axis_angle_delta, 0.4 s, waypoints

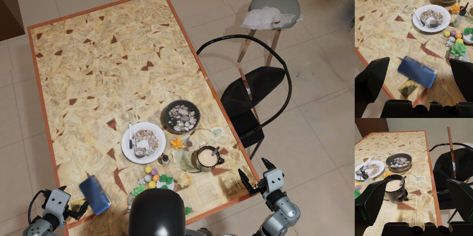R 246 -267 216, 88 41 -26, 41 -91 -6, 82. L 162 286 201, 74 -32 -59, -44 -89 -8, 82. Camera -2 -27 1080, 44 0 -90, -1 -100 0

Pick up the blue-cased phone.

left position: 1.0 0.0 -3.4; rotation: 0.58 0.08 -0.81 33.6
